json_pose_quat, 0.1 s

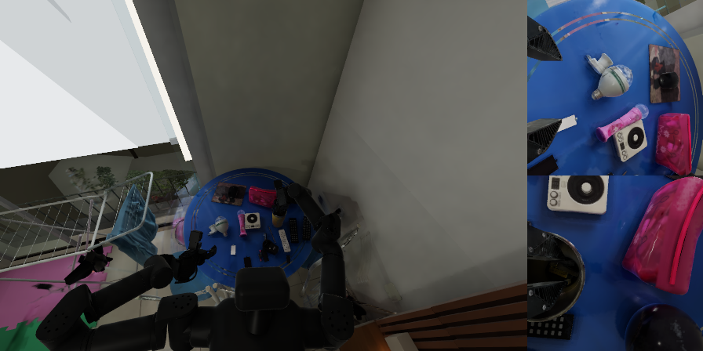R 608 -106 145, 24 4 -97, 19 -98 1, 26. L 340 269 226, 64 -11 -76, -17 -99 0, 69. Camera -54 -2 1260, 65 0 -76, 2 -100 2
{"right": {"position": [0.608, -0.106, 0.145], "rotation": [0.008, -0.988, -0.096, -0.121], "gripper": 0.026}, "left": {"position": [0.340, 0.269, 0.226], "rotation": [0.030, 0.935, -0.081, 0.343], "gripper": 0.069}}

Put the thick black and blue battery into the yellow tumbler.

{"right": {"position": [0.603, -0.107, 0.160], "rotation": [0.009, -0.988, -0.096, -0.120], "gripper": 0.027}, "left": {"rotation": [0.030, 0.935, -0.080, 0.344], "gripper": 0.070}}
